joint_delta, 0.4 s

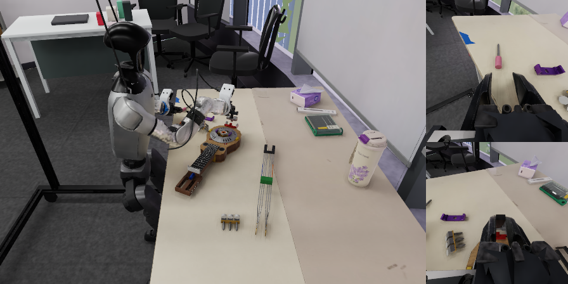R joints -61 6 23 12 0 59 30, 352 151 126, 41 77 -49, 89 -45 4, 16. L joints 38 52 -30 -37 -51 -41 75, 110 305 32, 52 69 -50, 85 -49 20, 36. Camera 257 -963 768, 1 81 -59, 100 -2 0

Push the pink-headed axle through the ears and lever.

R500500500500500500500484 L516520511540424426389501
